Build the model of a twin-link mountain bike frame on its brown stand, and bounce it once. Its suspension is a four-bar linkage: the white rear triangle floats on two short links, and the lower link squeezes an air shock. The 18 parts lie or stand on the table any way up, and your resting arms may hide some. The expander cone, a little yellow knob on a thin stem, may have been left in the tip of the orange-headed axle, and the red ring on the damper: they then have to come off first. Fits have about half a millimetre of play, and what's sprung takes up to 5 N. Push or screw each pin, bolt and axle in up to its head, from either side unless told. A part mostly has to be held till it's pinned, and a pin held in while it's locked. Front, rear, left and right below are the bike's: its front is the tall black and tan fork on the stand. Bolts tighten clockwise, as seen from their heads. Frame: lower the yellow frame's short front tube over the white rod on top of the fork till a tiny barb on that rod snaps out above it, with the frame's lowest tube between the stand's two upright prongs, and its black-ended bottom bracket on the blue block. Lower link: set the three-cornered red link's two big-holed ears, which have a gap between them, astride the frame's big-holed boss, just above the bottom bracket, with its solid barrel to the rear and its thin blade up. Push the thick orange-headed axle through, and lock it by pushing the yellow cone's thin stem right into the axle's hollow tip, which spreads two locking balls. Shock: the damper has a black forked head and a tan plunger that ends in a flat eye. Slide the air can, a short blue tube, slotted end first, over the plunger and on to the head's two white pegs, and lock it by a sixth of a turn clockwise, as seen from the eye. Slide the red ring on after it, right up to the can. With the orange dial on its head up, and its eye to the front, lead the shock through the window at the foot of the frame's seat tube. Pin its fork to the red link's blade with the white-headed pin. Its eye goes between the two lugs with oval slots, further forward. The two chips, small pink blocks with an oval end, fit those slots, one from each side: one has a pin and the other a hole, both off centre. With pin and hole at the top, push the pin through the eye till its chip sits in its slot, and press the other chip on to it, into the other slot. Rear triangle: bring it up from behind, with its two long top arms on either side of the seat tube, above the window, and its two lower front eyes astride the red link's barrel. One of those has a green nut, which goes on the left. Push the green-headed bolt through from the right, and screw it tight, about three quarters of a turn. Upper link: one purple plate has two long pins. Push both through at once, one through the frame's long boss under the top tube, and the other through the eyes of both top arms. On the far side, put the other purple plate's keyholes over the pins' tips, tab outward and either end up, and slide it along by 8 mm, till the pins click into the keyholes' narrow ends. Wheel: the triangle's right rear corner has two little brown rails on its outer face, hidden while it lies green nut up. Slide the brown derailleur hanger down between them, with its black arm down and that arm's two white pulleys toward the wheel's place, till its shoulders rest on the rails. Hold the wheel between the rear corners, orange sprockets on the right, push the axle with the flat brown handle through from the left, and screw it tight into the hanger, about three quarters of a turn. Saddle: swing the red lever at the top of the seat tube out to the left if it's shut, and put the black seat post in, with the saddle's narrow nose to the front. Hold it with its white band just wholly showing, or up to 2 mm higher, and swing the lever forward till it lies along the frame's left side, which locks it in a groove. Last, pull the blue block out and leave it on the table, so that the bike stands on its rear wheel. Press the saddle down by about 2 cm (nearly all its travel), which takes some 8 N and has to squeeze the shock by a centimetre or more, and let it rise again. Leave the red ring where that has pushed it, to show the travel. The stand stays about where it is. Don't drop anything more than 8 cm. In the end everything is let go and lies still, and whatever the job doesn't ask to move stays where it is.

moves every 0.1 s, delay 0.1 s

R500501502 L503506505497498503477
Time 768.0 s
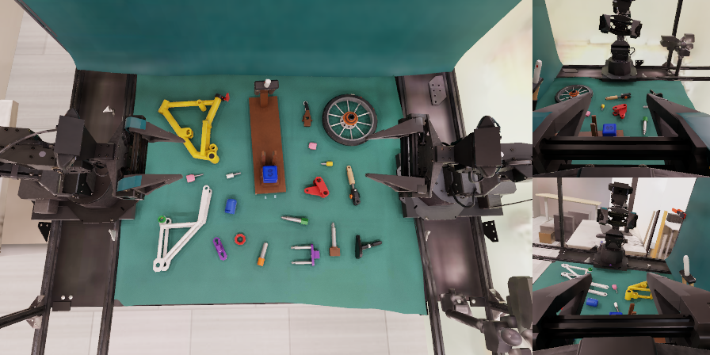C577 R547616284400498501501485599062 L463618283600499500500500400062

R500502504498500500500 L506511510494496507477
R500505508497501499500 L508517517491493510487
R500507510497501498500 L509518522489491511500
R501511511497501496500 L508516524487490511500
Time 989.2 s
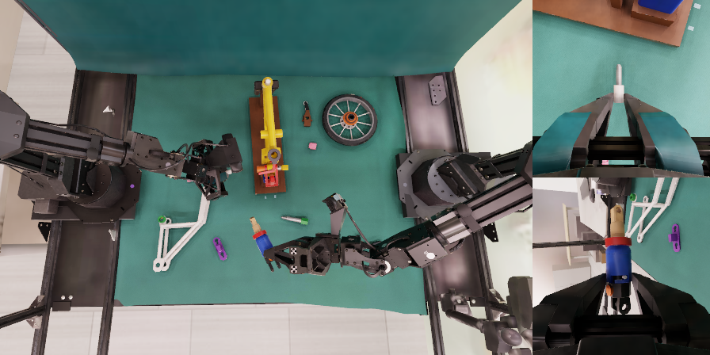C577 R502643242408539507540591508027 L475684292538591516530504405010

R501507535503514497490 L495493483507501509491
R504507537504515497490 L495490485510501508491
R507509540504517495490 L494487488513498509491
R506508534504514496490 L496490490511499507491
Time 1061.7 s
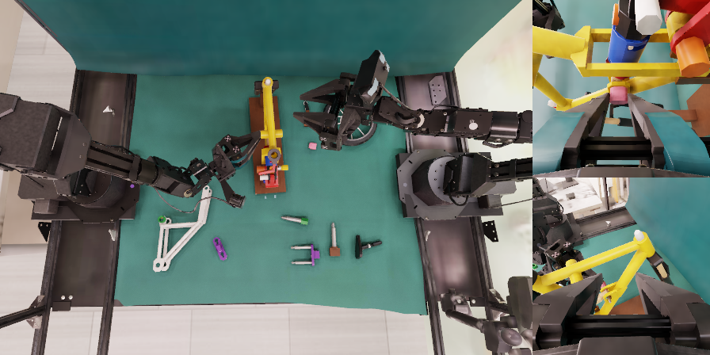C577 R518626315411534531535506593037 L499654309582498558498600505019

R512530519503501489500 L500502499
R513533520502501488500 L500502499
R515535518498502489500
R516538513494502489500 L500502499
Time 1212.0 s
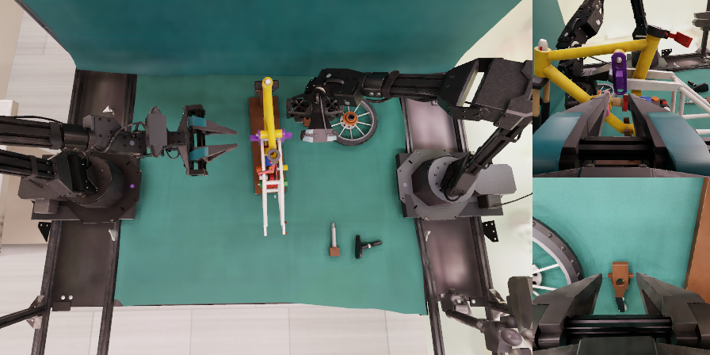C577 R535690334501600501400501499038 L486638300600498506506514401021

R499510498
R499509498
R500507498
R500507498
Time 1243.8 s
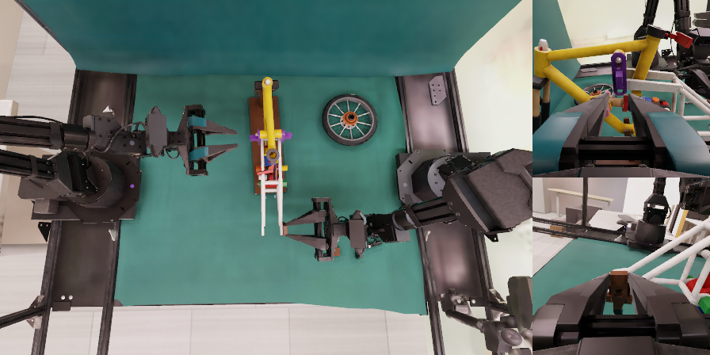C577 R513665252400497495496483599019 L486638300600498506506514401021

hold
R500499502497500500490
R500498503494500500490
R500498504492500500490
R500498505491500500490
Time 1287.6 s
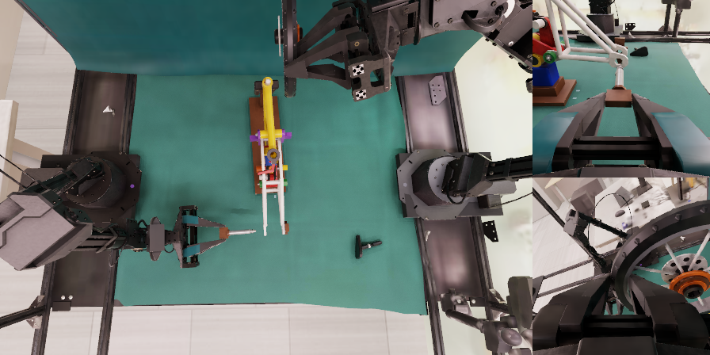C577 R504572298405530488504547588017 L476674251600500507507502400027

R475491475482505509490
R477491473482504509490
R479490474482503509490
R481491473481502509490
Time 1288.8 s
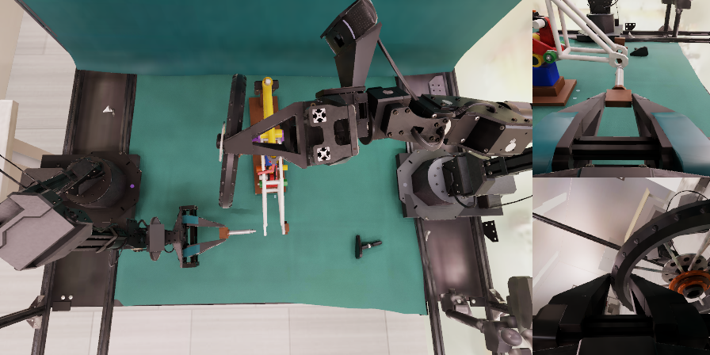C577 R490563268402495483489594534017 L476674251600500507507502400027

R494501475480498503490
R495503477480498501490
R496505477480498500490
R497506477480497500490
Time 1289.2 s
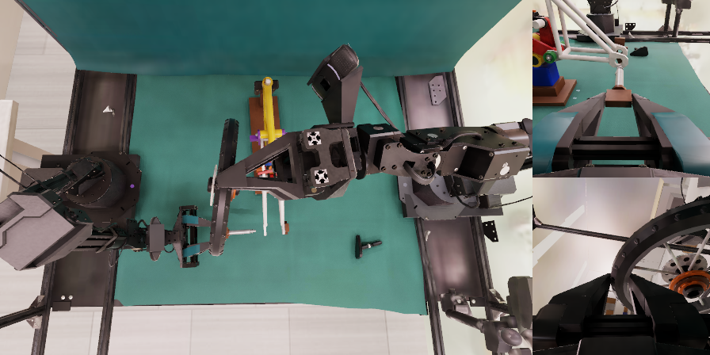C577 R488563258402487482486599505017 L476674251600500507507502400027

R497507476480497500490
R498507477481497500490
R499507477483497500490
R500507477483498500490
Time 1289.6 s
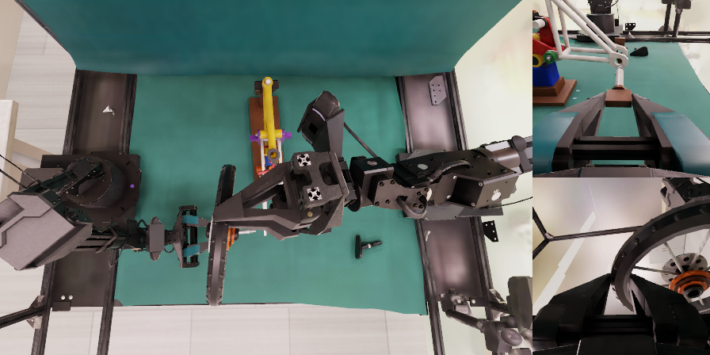C577 R488565251403485481489597479017 L476673251600500507507502400027

R500507477482498499490
R501509477481498498490
R501510478481498498490
R502510478480498498490
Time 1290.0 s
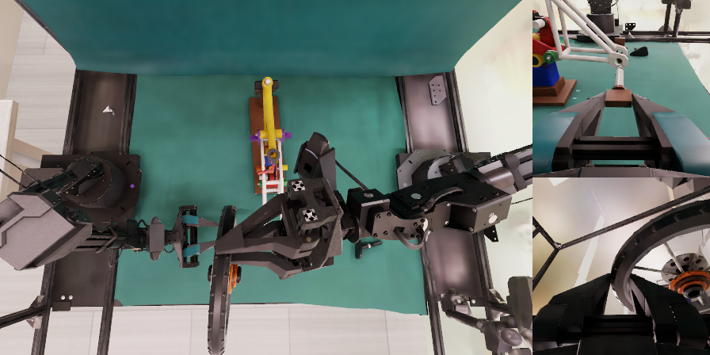C577 R488568242403483482493590456017 L476673251600500507507502400027

R503510478481498498490
R504510479481498498490
R505511478481498498490
R505512479481499498490
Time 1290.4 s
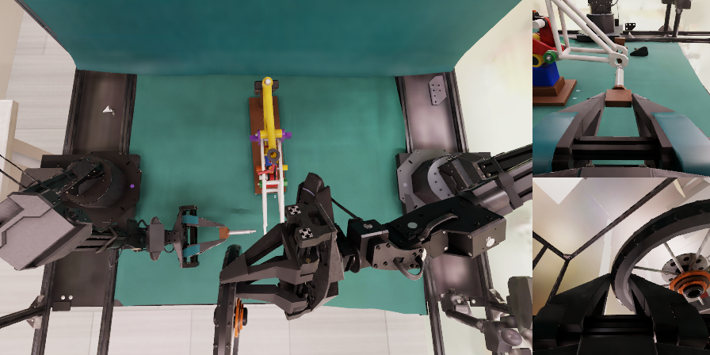C577 R489572234403482482498575434017 L476673251600500507507502400027

R506513479481499497490
R507516478481499497490
R508519477481499496490
R506527481496501497490
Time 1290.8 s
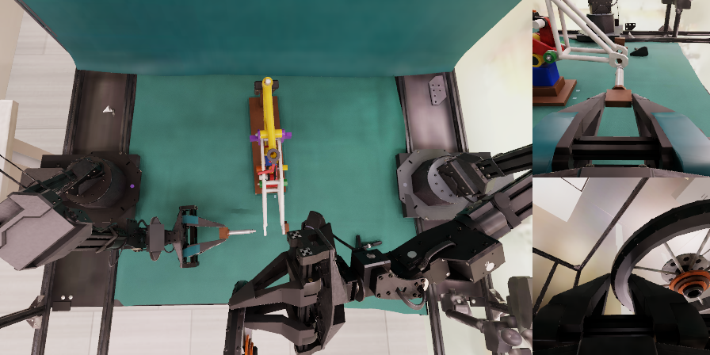C577 R491577226403483484504556417017 L476673251600500507507502400027

R504530487509502498490
R501525494512502499490
R501520498514502501490
R501518499515502501490
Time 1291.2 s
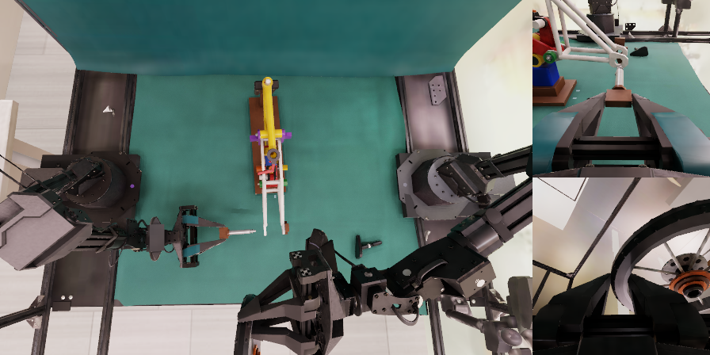C577 R492587222402488485505559419017 L476673251600500507507502400027

R501517498515502501490
R501510499510501501490
R501508498509501502490
R501507499509501502490
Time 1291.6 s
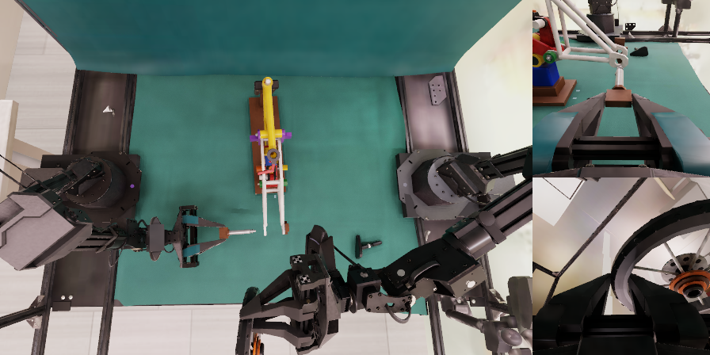C577 R493593221402490484504569428017 L476673251600500507507502400027

R501508499510501501490
R501507499509500501490
R501507499508500501490
R502507498509500501490
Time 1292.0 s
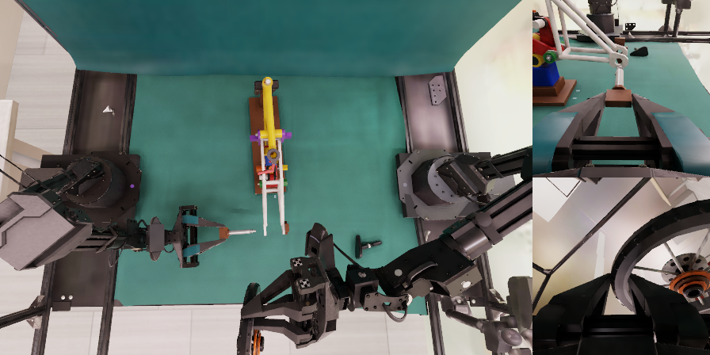C577 R493596221402491484504574433017 L476673251600500507507502400027

R501506498508500501490
R501503499506501502490
R501500499504500502490
R501498499503500502490
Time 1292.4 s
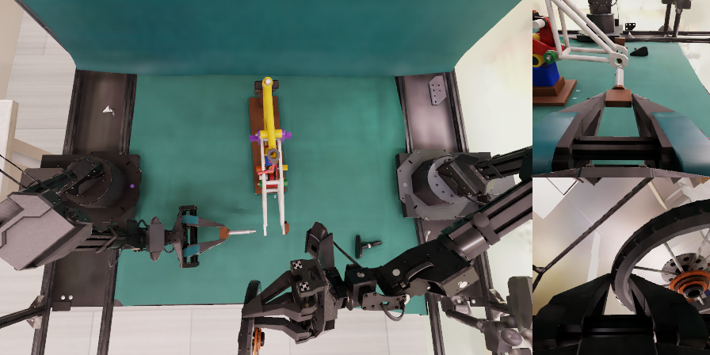C577 R493598221402492484504578437017 L476673251600500507507502400027

hold
hold
hold
hold
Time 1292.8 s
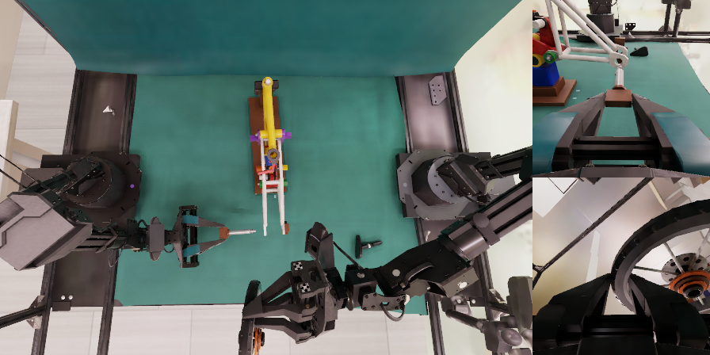C577 R493598220402492484504579438017 L476673251600500507507502400027

hold
hold
hold
R501511499508500500490
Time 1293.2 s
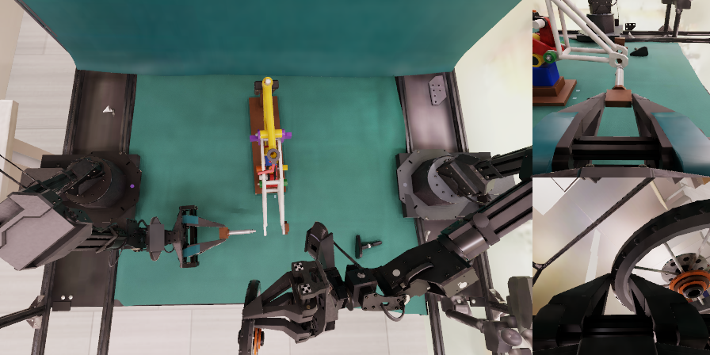C577 R493598220402491484503579439017 L476673251600500507507502400027

R503521498515500500490
R503528498520500499490
R504530497521500499490
R505531497521500499490
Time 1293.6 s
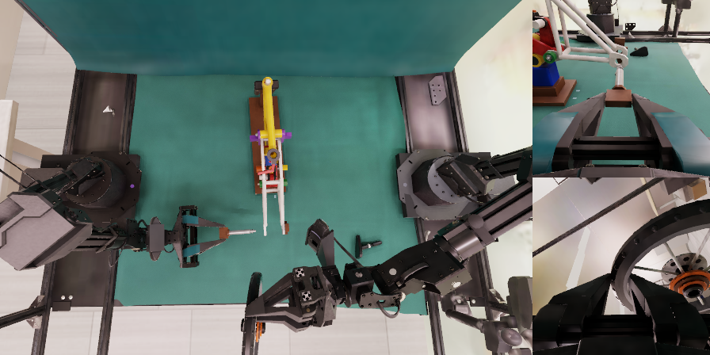C577 R494606220402495482503591458017 L476673251600500507507502400027

R506531498520499500490
R507531498521498500490
R506530499521499500490
R507530499521498500490
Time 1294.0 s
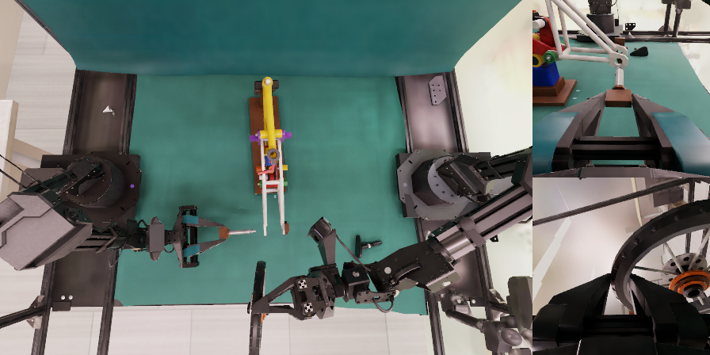C577 R496616219402500481503599483017 L476673251600500507507502400027

R508529498521498500490
R508530499521498500490
R509530499521497500490
R510530500521497500490
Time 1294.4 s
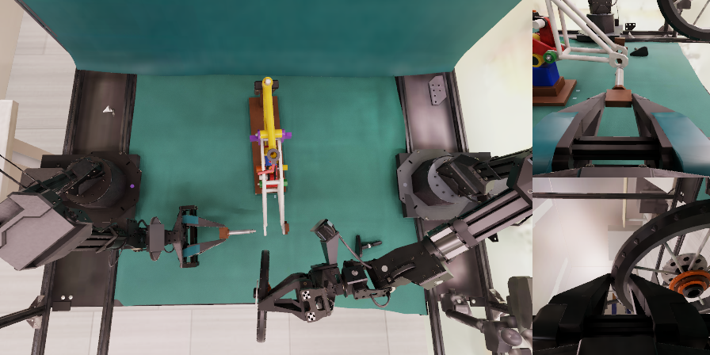C577 R498625219402504479503600506017 L476673251600500507507502400027

R510529500521497500490
R511529500521496500490
R511529501521496500490
R511528501520496500490
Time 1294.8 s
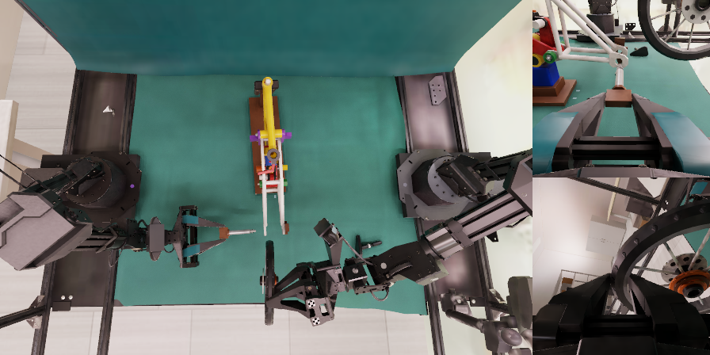C577 R502635219403509476501595532017 L476673251600500507507502400027

R511528501519496500490
R508518501512497500490
R507516501510497500490
R507516502510497500490
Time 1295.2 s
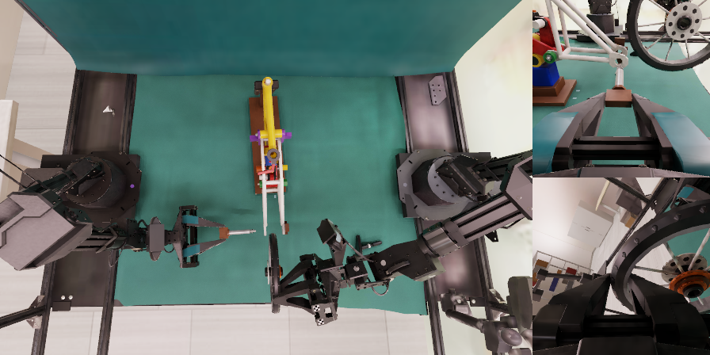C577 R505643219404514474498586552017 L476673251600500507507502400027

R506516502509498500490
R504514502506499500490
R502513502503500500490
R502512501
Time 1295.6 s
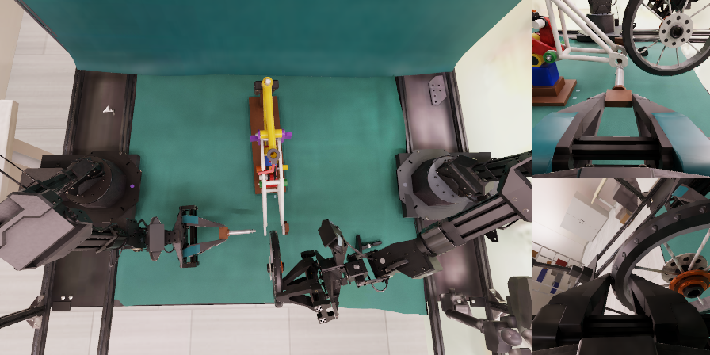C577 R506647219405516473497581558017 L476673251600500507507502400027

R502512501501500499490
R502511501
R502511501501500500490
R501509501
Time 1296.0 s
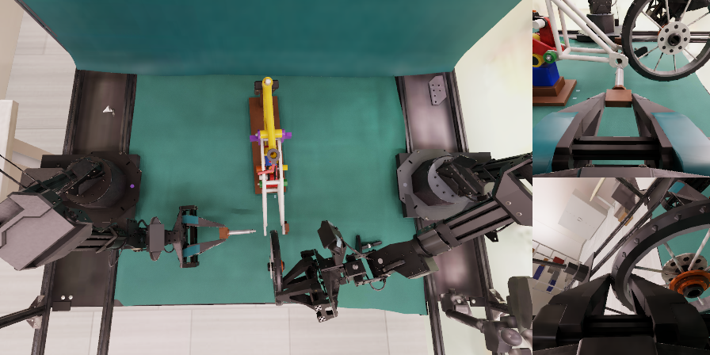C577 R507650219405516473496580560017 L476673251600500507507502400027

R501506501
R501504502
R501503502
R501503502
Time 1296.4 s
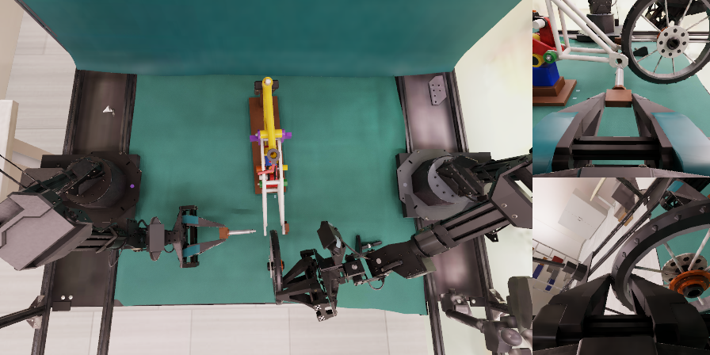C577 R507651219405516473496579561017 L476673251600500507507502400027

R501503501
R500501501
R501502501
hold
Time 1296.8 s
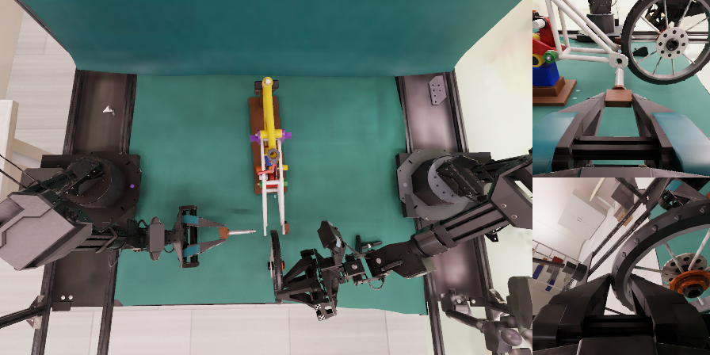C577 R507652219405516473496580561017 L476673251600500507507502400027

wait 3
R500499500500500499490
R500499501
R500499503
R499500506
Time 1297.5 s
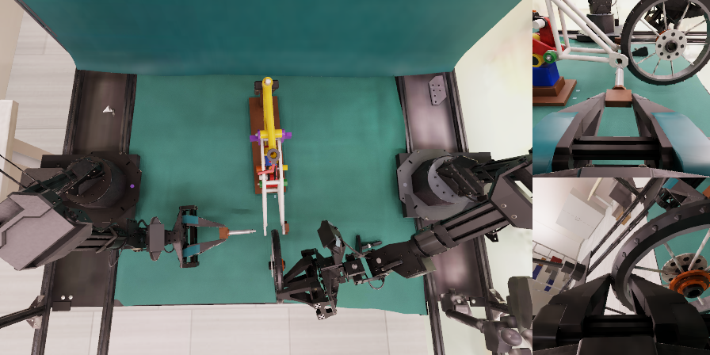C577 R507653219405517473497580560017 L476673251600500507507502400027

R499500508
R498499511
R497499513
R497498512
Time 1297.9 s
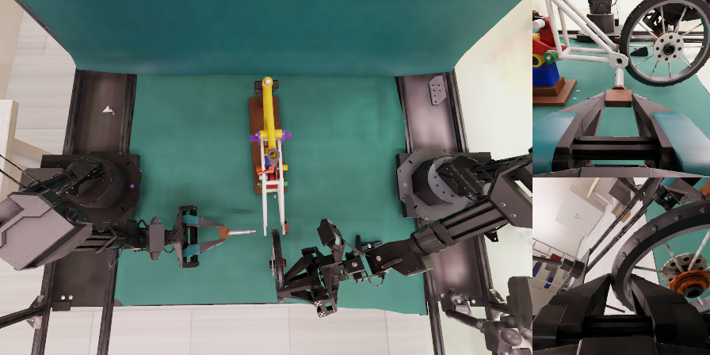C577 R508654221406518472497579561017 L476673251600500507507502400027

R497498512
R497498512
R497498512
R497498512
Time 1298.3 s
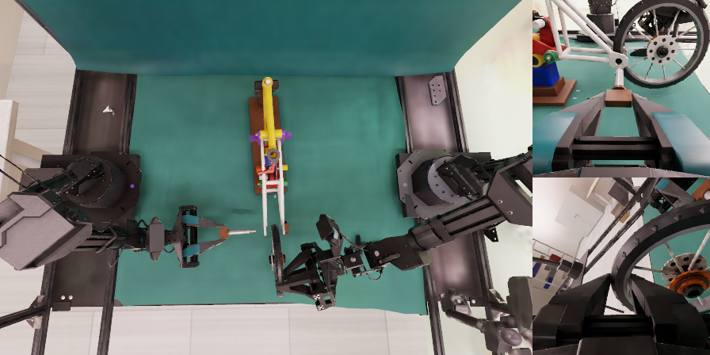C577 R507655223406518472497579561017 L476673251600500507507502400027

R498498513
R497498512
R497498512
R497498512
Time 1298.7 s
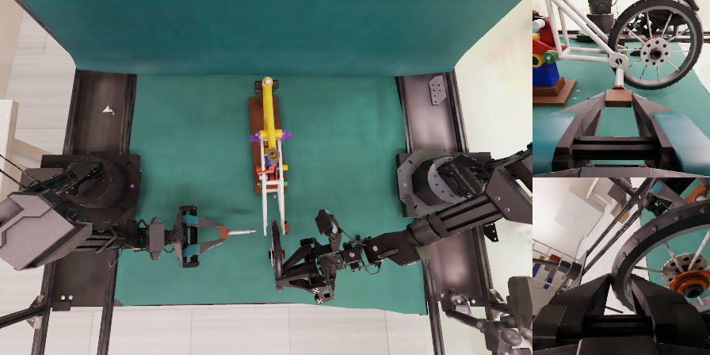C577 R507656225406518472497579561017 L476673251600500507507502400027

R498499513
R498499513
R498499513
R497498512
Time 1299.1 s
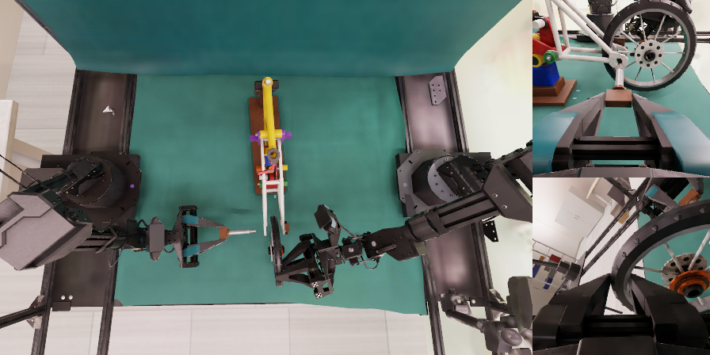C577 R507657228406518472497579561017 L476673251600500507507502400027

R497499512
R497499512
R498500512
R498500511
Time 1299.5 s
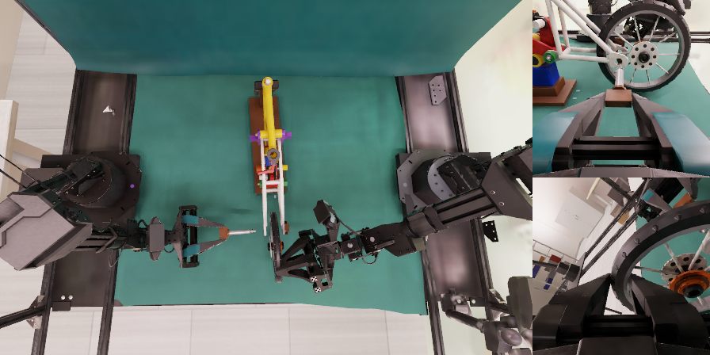C577 R507657230406518472497580561017 L476673251600500507507502400027

R498499509
R498499507
R498499507
R498499506
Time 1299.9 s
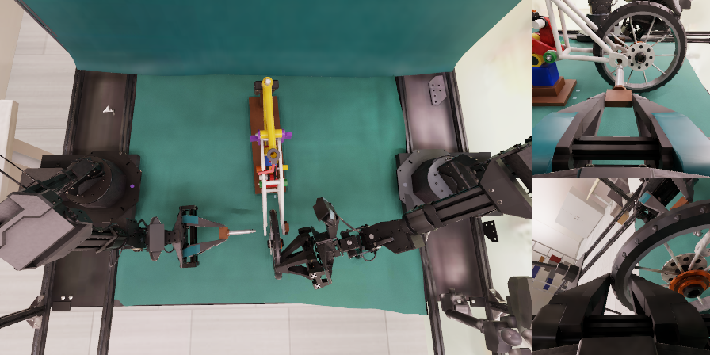C577 R507658232406517472497579561017 L476673251600500507507502400027

R498499507
R498499506
R498499505
R498499506
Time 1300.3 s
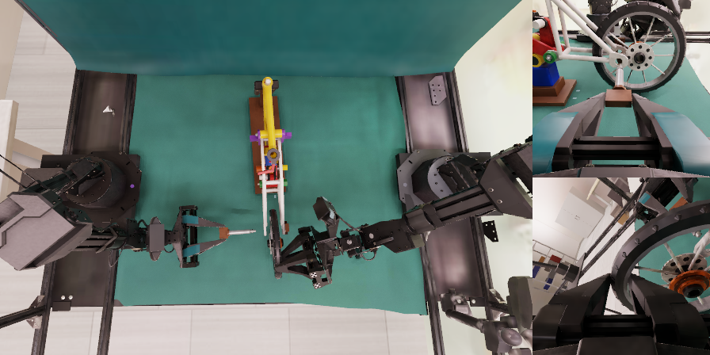C577 R507658232406517472497579561017 L476673251600500507507502400027

R498498504
R499498503
hold
hold
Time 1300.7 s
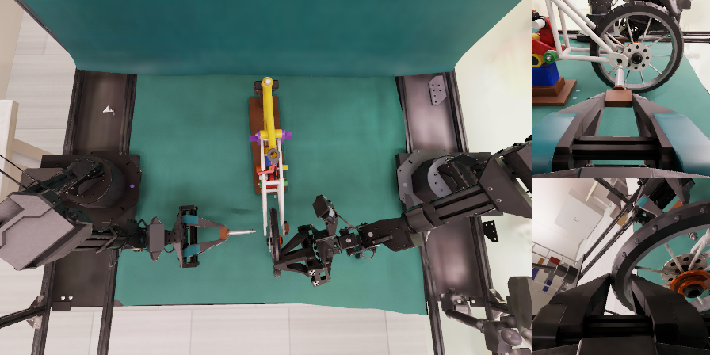C577 R506658233405517473497580561017 L476673251600500507507502400027

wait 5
R500500500
R501501501
hold
R501501502
hold
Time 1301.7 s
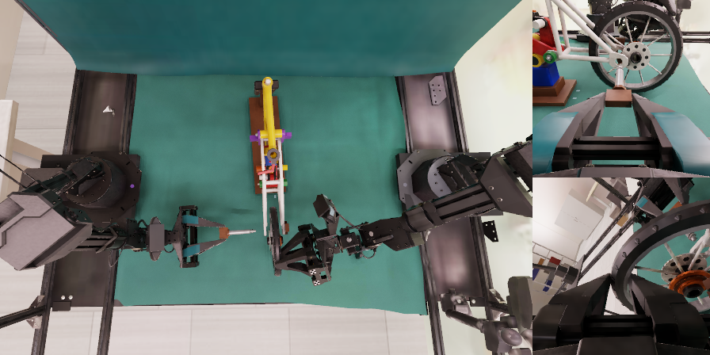C577 R506657234405517473497580561017 L476673251600500507507502400027

R500501502
hold
hold
hold
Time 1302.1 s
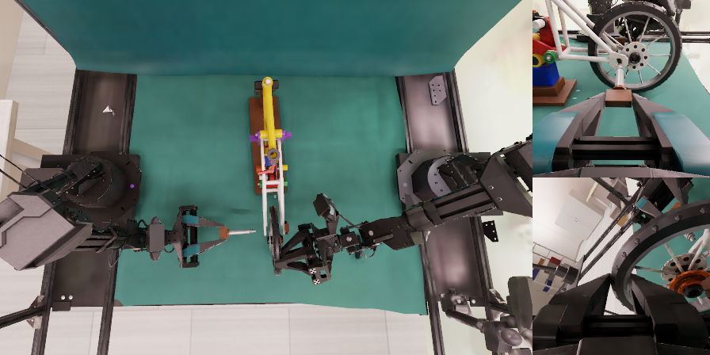C577 R506658234405517473497580560017 L476673251600500507507502400027

hold
R501501501
R501501502
R500501504
R499501505
R499500506
R500500505
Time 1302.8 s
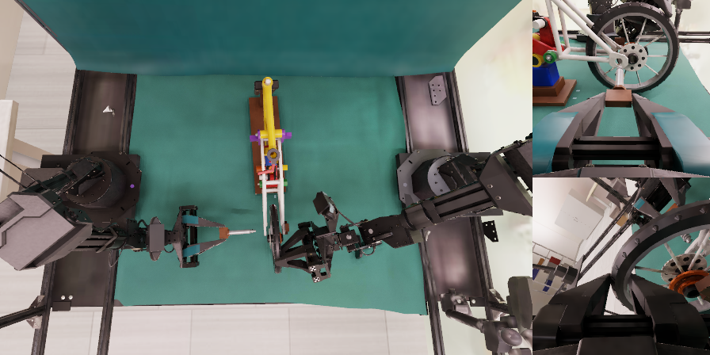C577 R506658236405517473497580561017 L476673251600500507507502400027

R500500506
R499500506
R499501507
R500501508
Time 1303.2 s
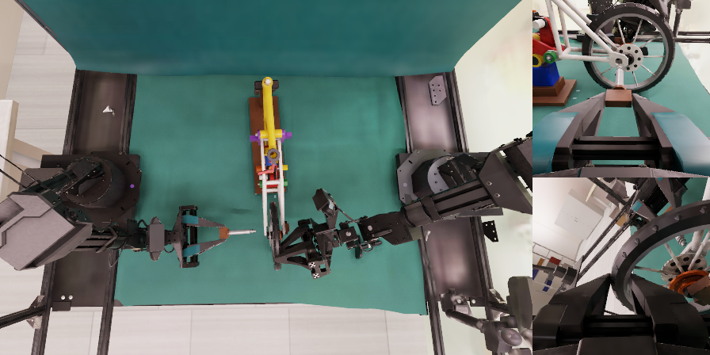C577 R506658238405517473497580561017 L476673251600500507507502400027

R500501508
R500500507
R499501506
R500501505
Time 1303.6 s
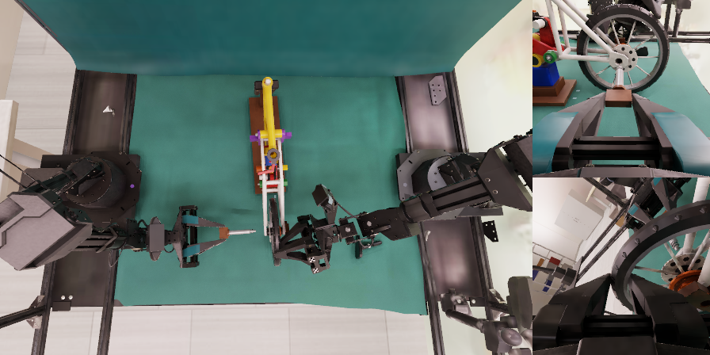C577 R506659240405517473497580561017 L476673251600500507507502400027

R500501504
R500500504
R500500503
R499500502
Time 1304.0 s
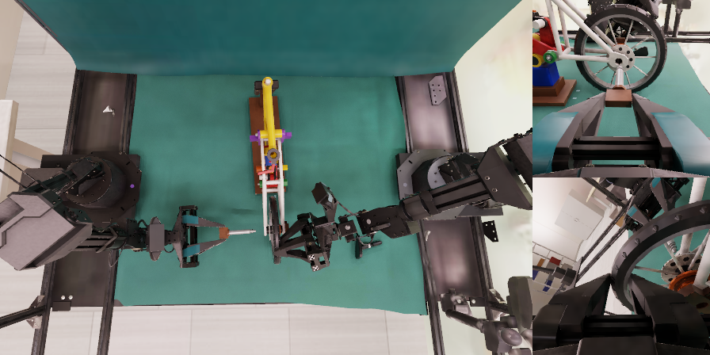C577 R506659241405517473497579561017 L476673251600500507507502400027

hold
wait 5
L500501501500500499490
L500501502
L500501502
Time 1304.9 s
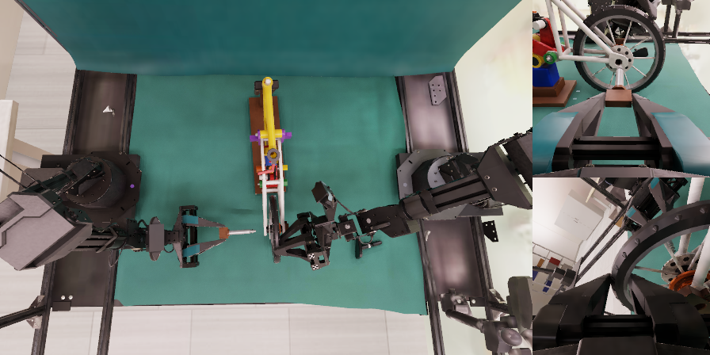C577 R506659241405517473497579561017 L476673250600499507507502400027

L500502502
L503503503
L505502502
L507503503
